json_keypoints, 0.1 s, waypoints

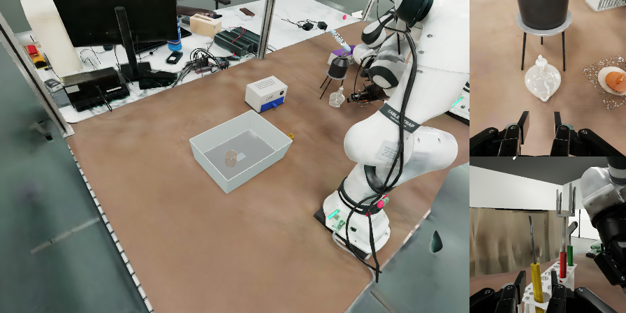R 256 -124 159, -84 54 4, 54 84 1, 36. L 322 45 103, 58 -29 -76, -43 -90 1, 36. Camera -57 1133 788, 48 -45 -76, -62 -78 7
{"right": {"points": [357.0, -188.6, 154.2, 241.1, -147.3, 159.2, 271.0, -100.6, 159.7]}, "left": {"points": [252.4, 80.4, 194.3, 310.4, 20.3, 103.7, 334.5, 70.6, 102.9]}}

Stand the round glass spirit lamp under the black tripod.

{"right": {"points": [356.8, -188.5, 154.4, 240.7, -147.5, 159.4, 270.5, -100.7, 159.9]}, "left": {"points": [269.5, 75.2, 161.2, 328.6, 15.9, 70.7, 352.7, 66.8, 70.6]}}
